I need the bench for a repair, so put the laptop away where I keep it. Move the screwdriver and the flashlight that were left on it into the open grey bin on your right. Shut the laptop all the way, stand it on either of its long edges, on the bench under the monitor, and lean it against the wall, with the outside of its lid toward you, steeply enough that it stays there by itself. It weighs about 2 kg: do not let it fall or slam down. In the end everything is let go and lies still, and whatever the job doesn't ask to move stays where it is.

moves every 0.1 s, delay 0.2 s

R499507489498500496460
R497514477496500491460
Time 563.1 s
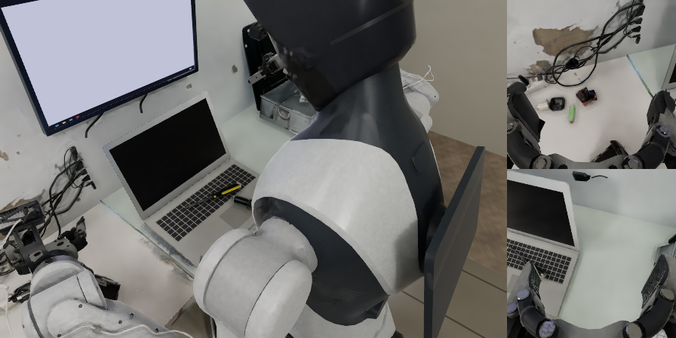C541 R500620490426561530540503592121e612622458 L392643358442528577580501560120e490671294

R497518471496500488460e497470508
R498517471497501488467e482495511
R496515469496500489478
R492514466495499490490
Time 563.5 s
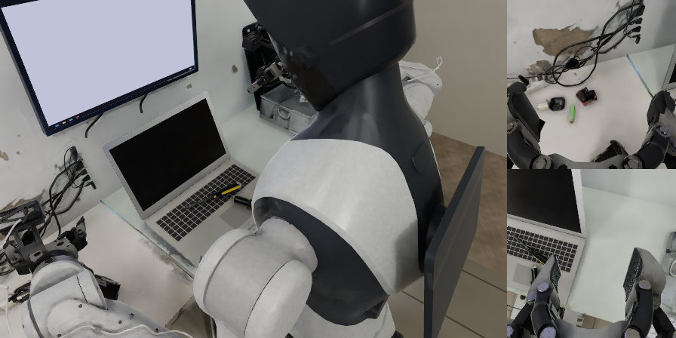C541 R500627481436572527542503591072e610616460 L392643358442528577580501560120e490671294

R492516466495499489500
R493516467495499489500e484473511
R496516470496500489500
R497515473497501489500
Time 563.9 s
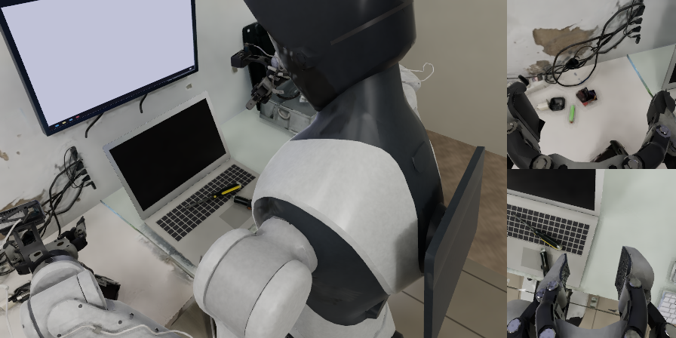C541 R498636466451585519543504590056e599615465 L392643358442528577580501560120e490671294

R496516470496500488500
R496518471496500488500
R496519472496500489500
R496521472496500489500
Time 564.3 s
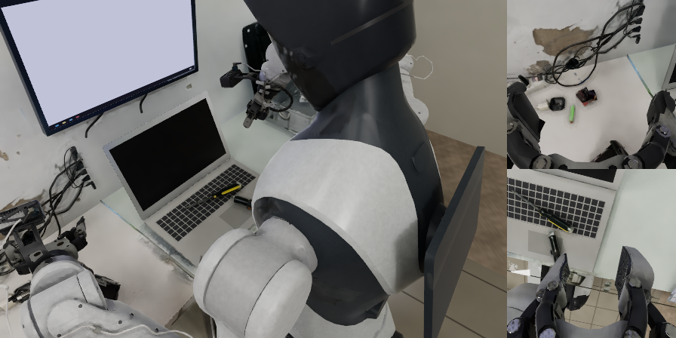C541 R497644454466593514545503589056e590605468 L392643358442528577580501560120e490671294

R496523472497500490500
R497524474497500491500
R497526473497499492500e474488500
R498517483498499495500e485480498
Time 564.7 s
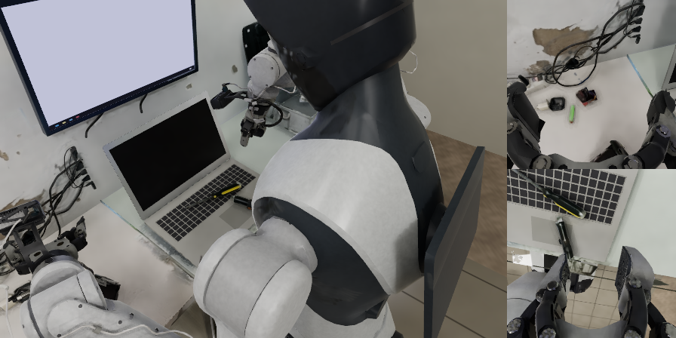C541 R495652445477597510546502589056e581599470 L392643358442528577580501560120e490671294

R499516487499500495500
R497521483498501494500
R499525482500501492500e469464489
R499517489500501495500e477479492
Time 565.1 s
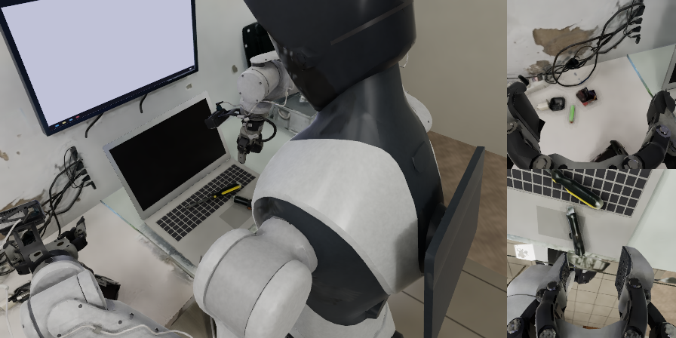C541 R494660435485599504545503589056e573591469 L392643358442528577580501560120e490671294

R499514491500500496500
R498514490499500496500
R499515488499500496500
R500512491499500496500
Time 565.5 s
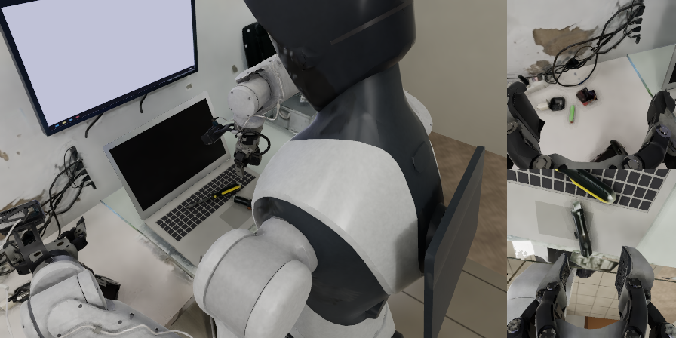C541 R494668429493600502546501589056e563583466 L392643358442528577580501560120e490671294

R500510493500500497500
R500508494499500498500
R500506496
R499506496500500498500e490488493
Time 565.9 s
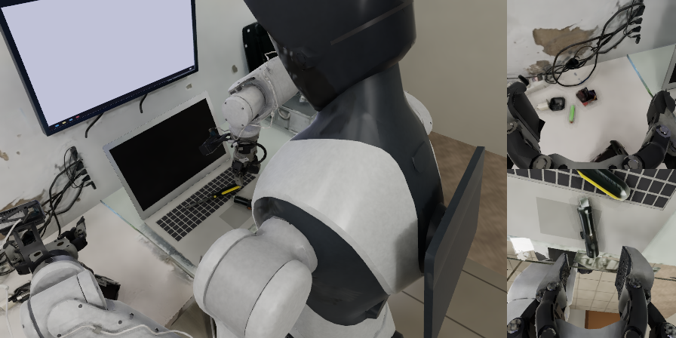C541 R493672426497600501546500589056e558582464 L392643358442528577580501560120e490671294

R499506495e488484490
R499504498501500499500
R500503498500500499500
R500502499
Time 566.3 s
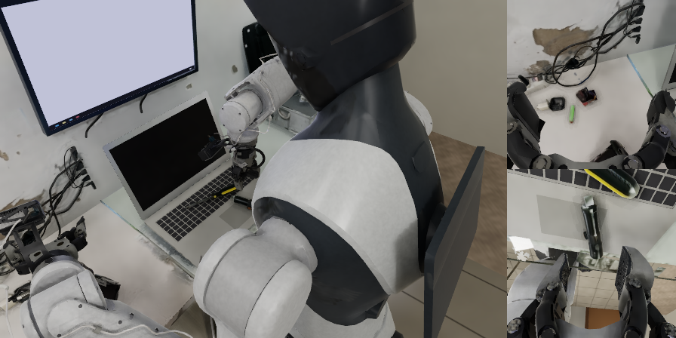C541 R493674424499600501546500589056e554579462 L392643358442528577580501560120e490671294

Re497492495
Re497492496
hold
hold
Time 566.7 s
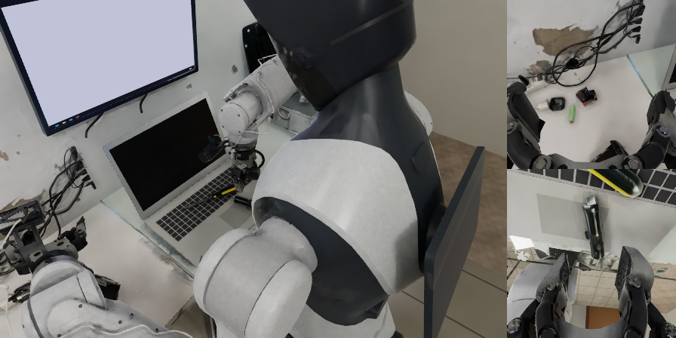C541 R493675424500600500546500589056e554578461 L392643358442528577580501560120e490671294

hold
hold
hold
hold
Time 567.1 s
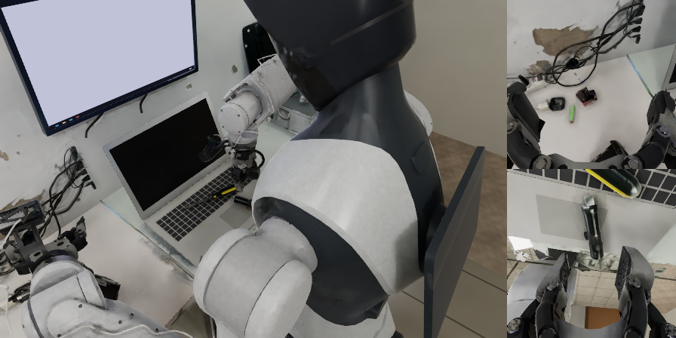C541 R493675424500600500546500589056e553578461 L392643358442528577580501560120e490671294

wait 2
R507513497499495500500
R513523495499491500500
R514519495499493498500
R507517497e492496495
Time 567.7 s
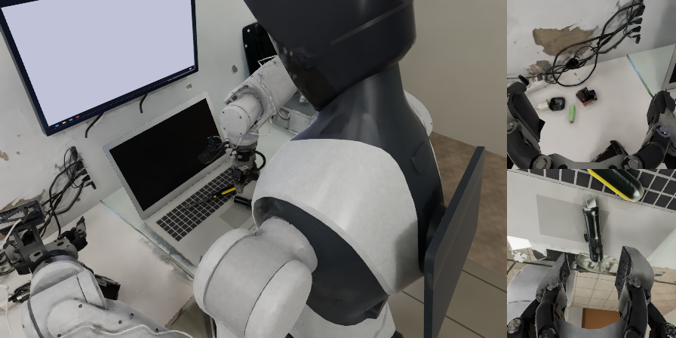C541 R495679423499600500540500591056e553578461 L392643358442528577580501560120e490671294

R502518499e489496494
R503518502
R501512501
R501510499
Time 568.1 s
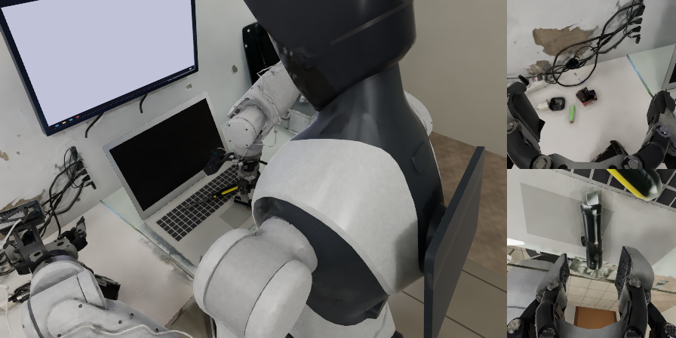C541 R497685422500600500538500592056e550578460 L392643358442528577580501560120e490671294

R500509499e492494494
R501509499e491491492
R501507502
R501506502
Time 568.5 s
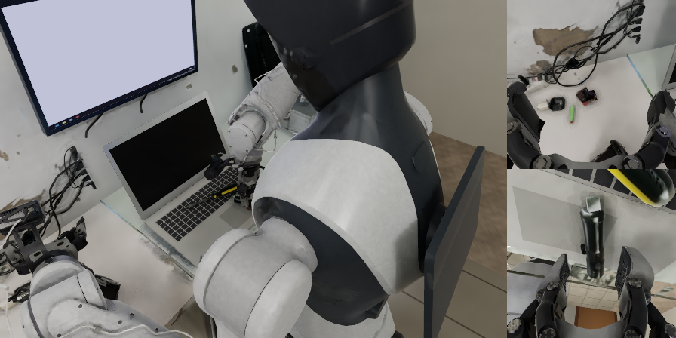C541 R497689422500600499538501592056e548579459 L392643358442528577580501560120e490671294

R501507500
R501507500e493496494
R501506499e492492492
R500502502501500500460
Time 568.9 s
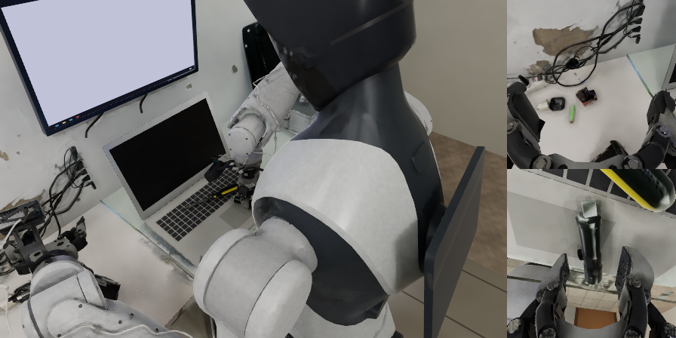C541 R497692422500600499538501592056e546578458 L392643358442528577580501560120e490671294

R500500501501500500460
R500500500500500500460
R500500500500500500476
R500500500500500500480
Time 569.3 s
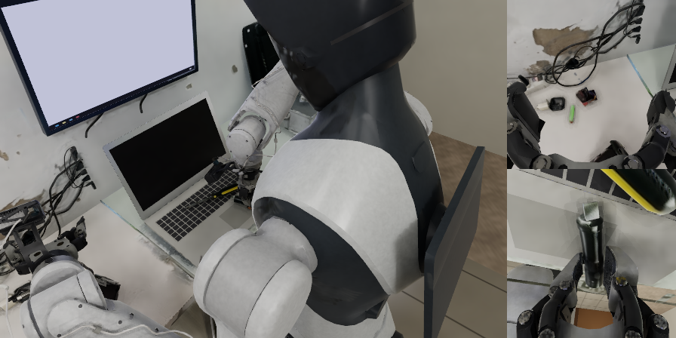C541 R497692422500600500538500592021e544576456 L392643358442528577580501560120e490671294

R500500500500500500480
R500500500500500500480
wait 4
R501492501
R502484502
R501474503
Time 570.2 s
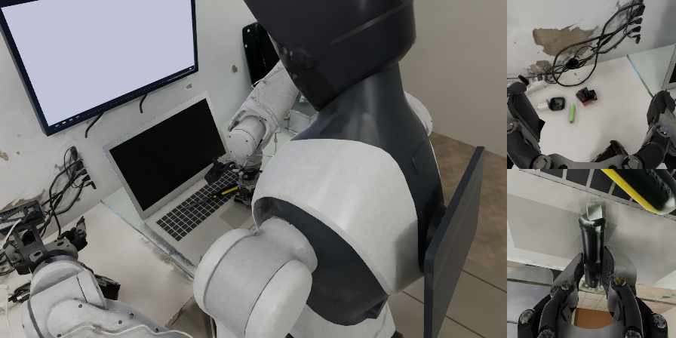C541 R497692422500600500538500592021e545576456 L392643358442528577580501560120e490671294

R501468503
R500464503
R500464504e518473489
R499478503e511481491
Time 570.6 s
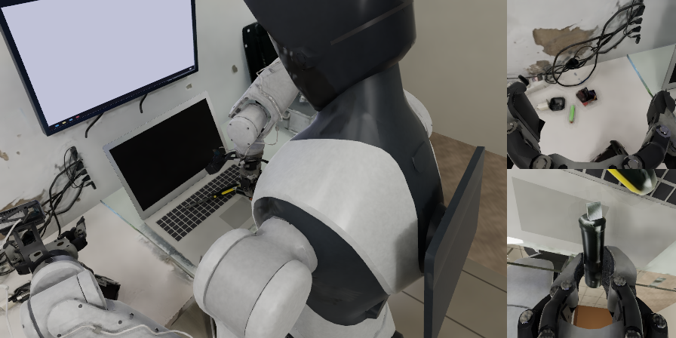C541 R498682423501600500538500592021e549570455 L392643358442528577580501560120e490671294

R499492503
hold
hold
hold
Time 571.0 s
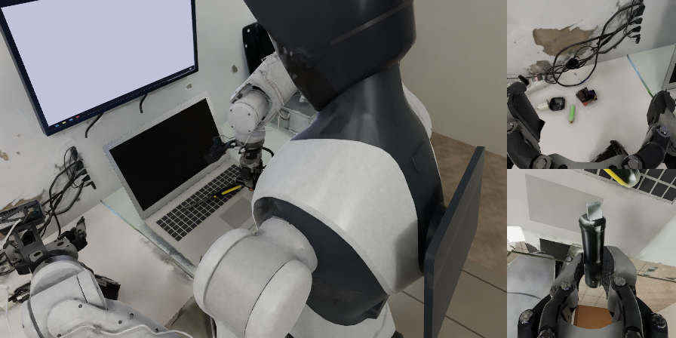C541 R498675424500600500538500592021e555563453 L392643358442528577580501560120e490671294

R507496510501500501490
R513491522
R517488530501502501490
R517487531
R517486530501501502490
R510491520
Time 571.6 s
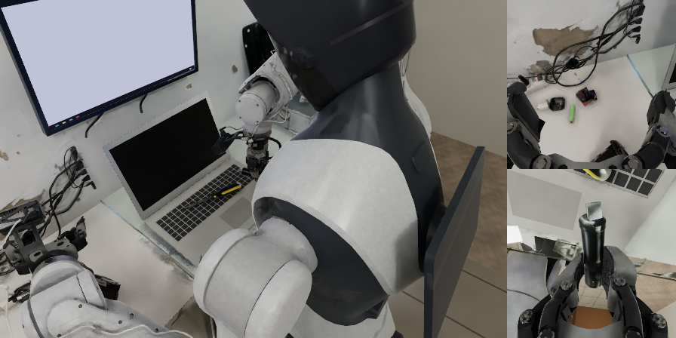C541 R505671434499600501538499592021e564561454 L392643358442528577580501560120e490671294

R510492520
R514491526501501501490
R516489533e535506504
R510493520e523507505
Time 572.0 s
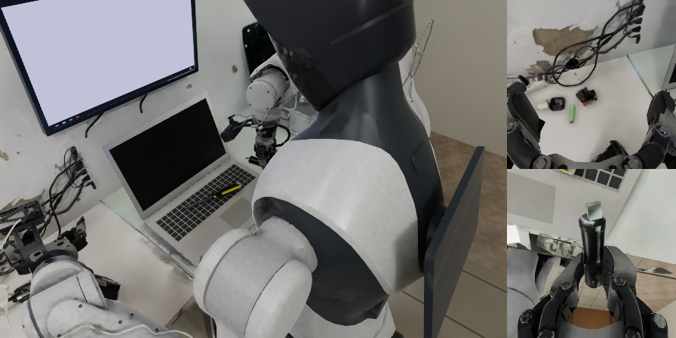C541 R510668444498600503539499592021e574560454 L392643358442528577580501560120e490671294

R508495520500502502490
R511494527501501502490
R514493534502502502490
R508495522501502502490
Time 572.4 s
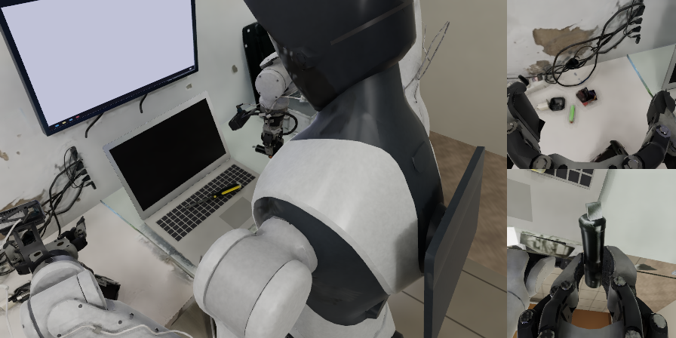C541 R515665453496600504539498592021e583561455 L392643358442528577580501560120e490671294

R507496522501502502490e518508502
R510495529501501502490
R512495535502502503490
R507496522501502502490
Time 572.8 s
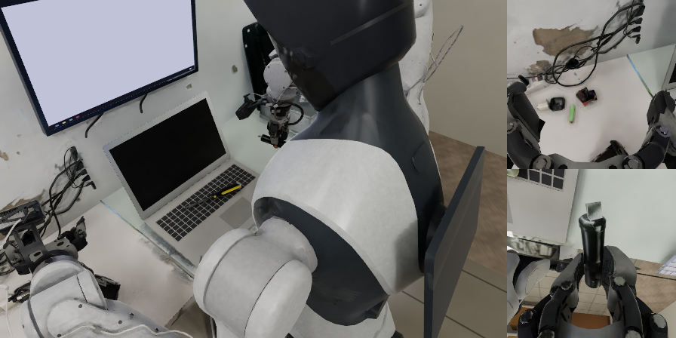C541 R519663464494600506540497591021e591563455 L392643358442528577580501560120e490671294

R508496522501502502490
R510496529
R513495536502502502490
R508497523502502502490e513511502
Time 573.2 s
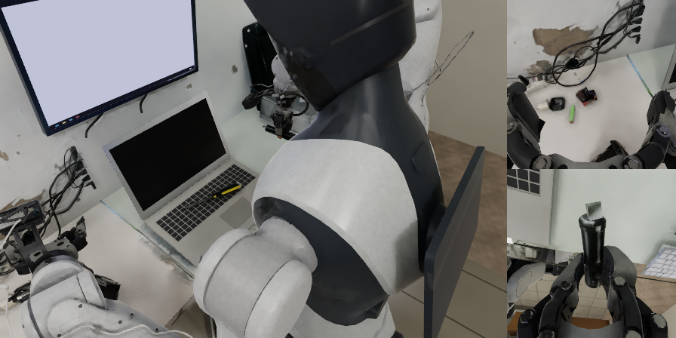C541 R522662473492599507541497591021e596565454 L392643358442528577580501560120e490671294

R508497522501502502490e513512503
R509496528501502502490
R512494536502502503490
R508497522
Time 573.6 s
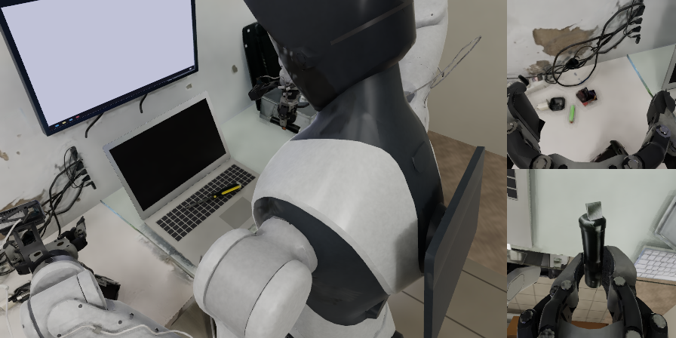C541 R527660485490599510543495590021e601569455 L392643358442528577580501560120e490671294

R509497522501502501490
R511497529501501502490
R513497537502502502490e509513503
R508498522
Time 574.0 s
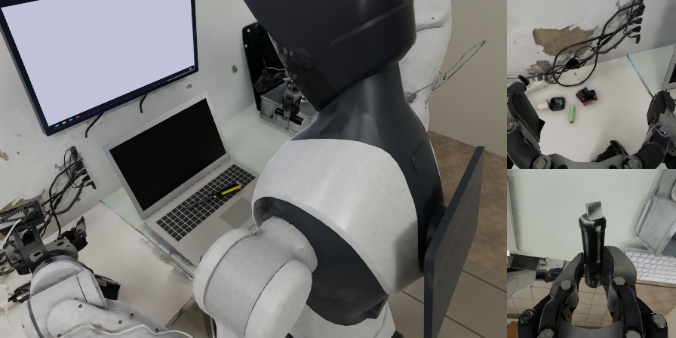C541 R531659496488599512544495590021e604571455 L392643358442528577580501560120e490671294

R507500521501502502490
R511501528
R515503535501502501490
R510503521
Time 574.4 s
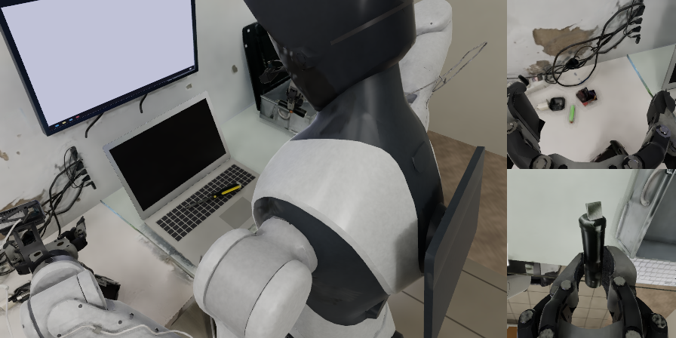C541 R535658506486598514545494589021e605574456 L392643358442528577580501560120e490671294

R510504521
R512505528501500501490
R515506535e499515507
R510505521e500512505
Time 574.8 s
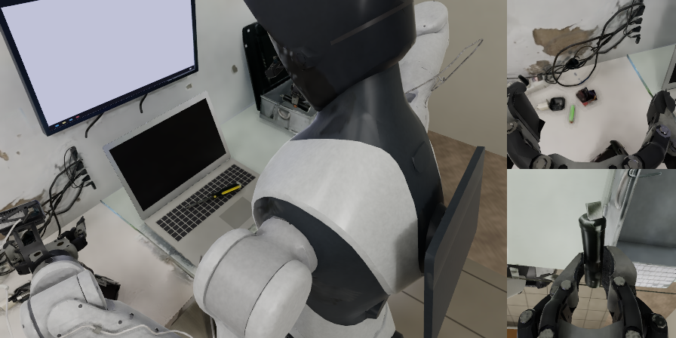C541 R539659515486598515546493589021e605576457 L392643358442528577580501560120e490671294

R509505521500502502490
R512505528
R516507535
R510505521
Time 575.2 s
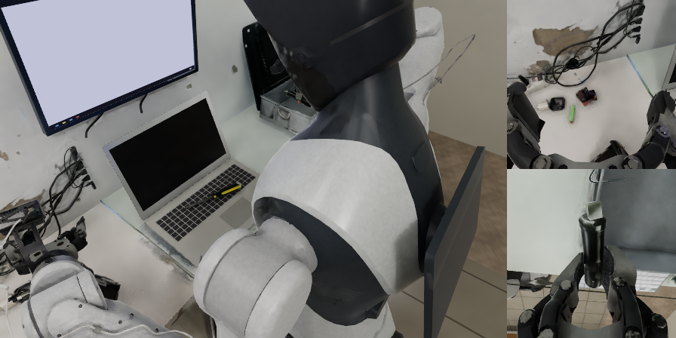C541 R544661527484597516547493588021e603580460 L392643358442528577580501560120e490671294

R509509520502501500490
R510514525
R512515524501501500490
R507522516e491514508
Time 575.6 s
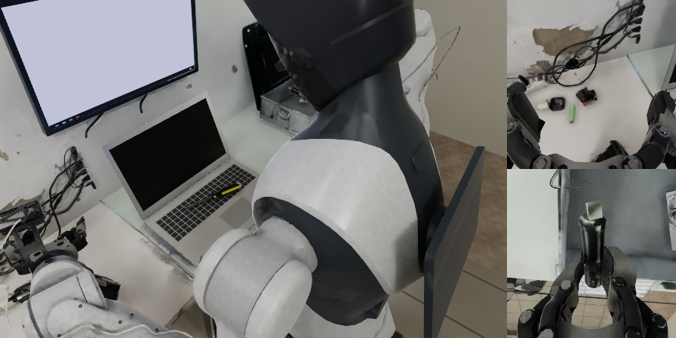C541 R547664535483597517547493588021e600582462 L392643358442528577580501560120e490671294

R503531511
R503530506
R504530503
R499527502
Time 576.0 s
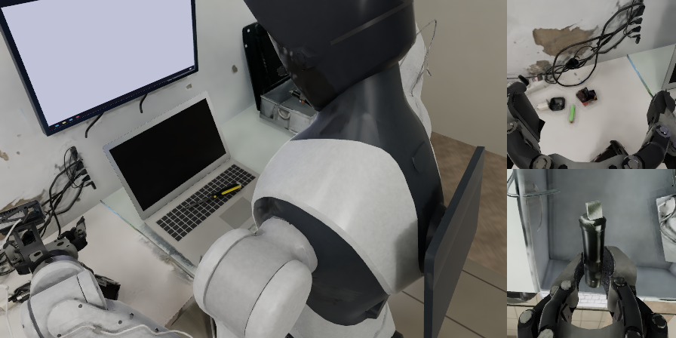C541 R550675542483597518548492588021e595587465 L392643358442528577580501560120e490671294

R500527500
R500521501
R500514501
R500511500
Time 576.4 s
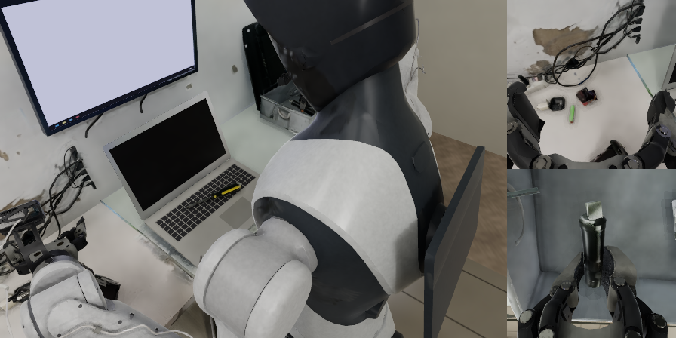C541 R550684543483597518548492587021e592591467 L392643358442528577580501560120e490671294

R500510500
R500510501
R499508501
R499506500e501506501
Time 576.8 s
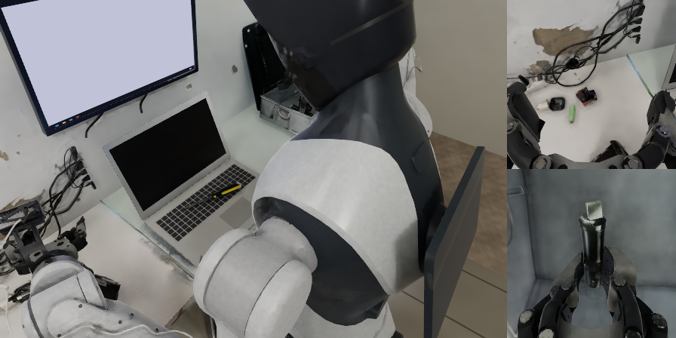C541 R550688543483597518548492588021e590592467 L392643358442528577580501560120e490671294

R499505500e502506501
R501506501
R502508501
R502507500
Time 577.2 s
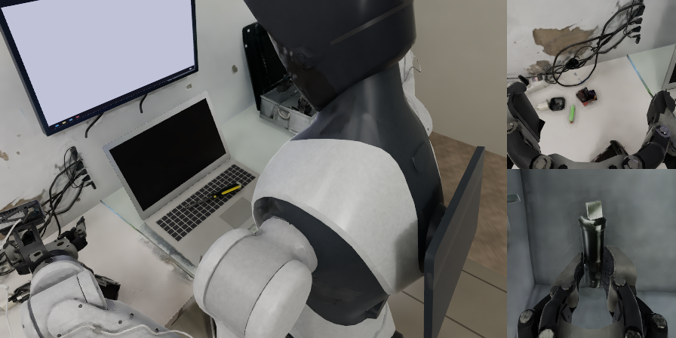C541 R549690543483597518547492588021e590594468 L392643358442528577580501560120e490671294

R503505498499500500522
R503504498499500500522
R503504499499501500519
R503502500
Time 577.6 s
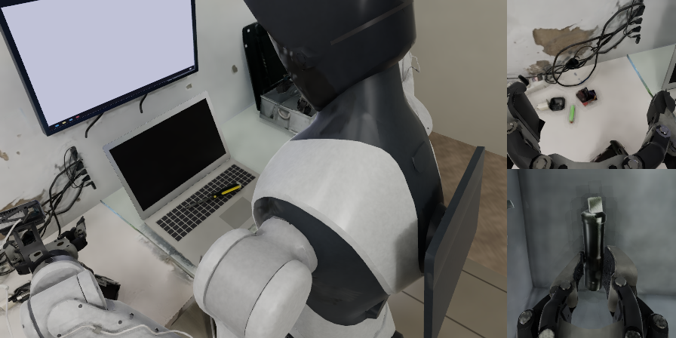C541 R549691543482597518547493588030e589595468 L392643358442528577580501560120e490671294

R502501500
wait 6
R500487499500500499500
R501474498
R500457498
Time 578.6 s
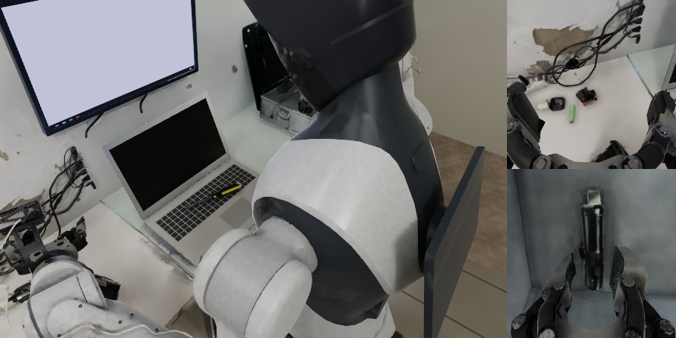C541 R550691542484597517548493587041e591594467 L392643358442528577580501560120e490671294

R501448497
R497446494
R495450490e527497490
R491462481501496501514e526503491
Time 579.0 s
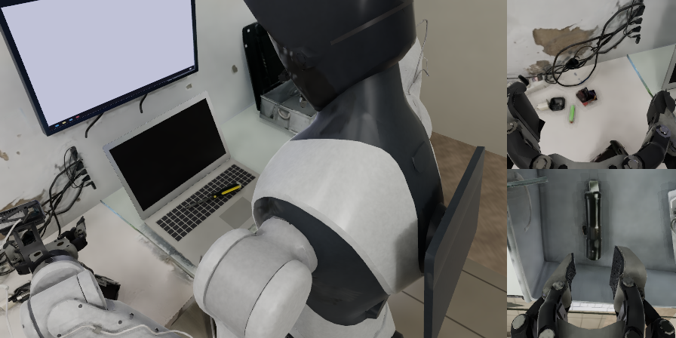C541 R551672540485597517548493587041e598590465 L392643358442528577580501560120e490671294

R483470474501492502514
R481482469500490500509
R481492468499491499500
R484498469499491498500
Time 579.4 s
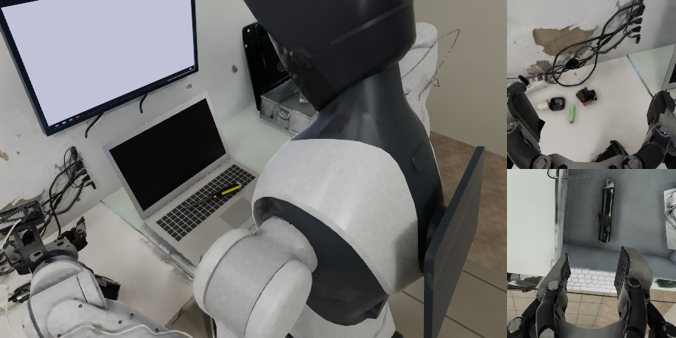C541 R547661531484597516540492591055e606589461 L392643358442528577580501560120e490671294

R484499470500491498500
R483500468500492498500
R482501466499491498500
R482501466499491498500
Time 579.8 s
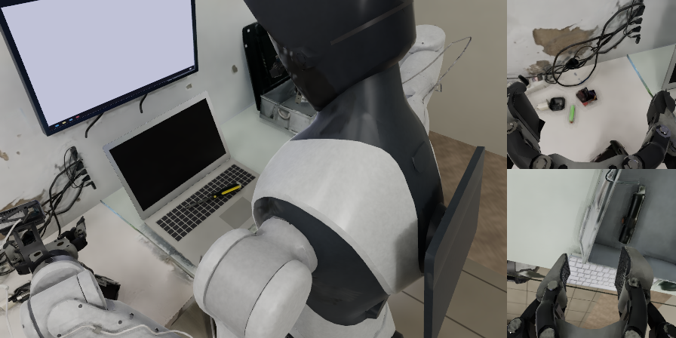C541 R540660518485598513529492595055e608590460 L392643358442528577580501560120e490671294

R483502467500491498500
R482501467500490498500
R481501468500491498500
R480501468500491498500
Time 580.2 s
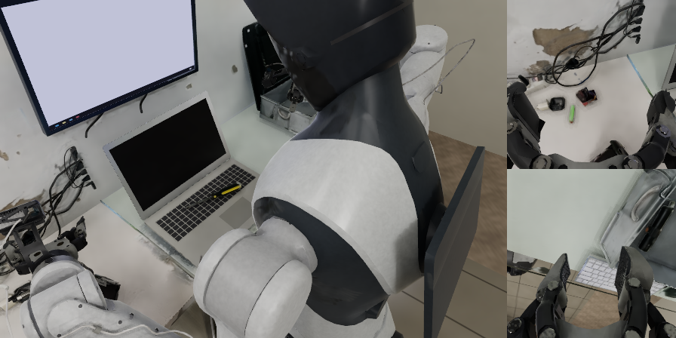C541 R534661507486598510518492598055e609589460 L392643358442528577580501560120e490671294

R480502468499491497500
R479503469499491497500e483479502
R479504470500491498500
R479505471500491497500
